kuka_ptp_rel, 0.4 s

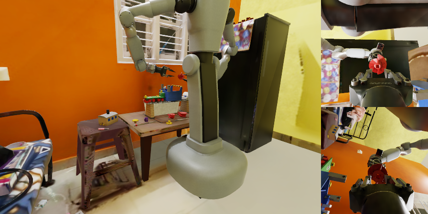R joints -45 44 -71 78 -69 -18 70, 220 -16 387, 29 93 23, -35 -11 93, 36. L joints 6 -32 91 -88 72 -32 -53, 243 65 409, -28 -93 -23, 3 23 -97, 34. Camera -814 885 450, 81 -53 -25, -54 -84 1

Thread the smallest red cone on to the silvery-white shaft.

R: GRIP(0.0)
L: PTP_REL {A1 -0.49, A2 0.23, A3 0.46, A4 0.37, A5 0.33, A6 -0.14, A7 -0.86}
L: GRIP(34.7)
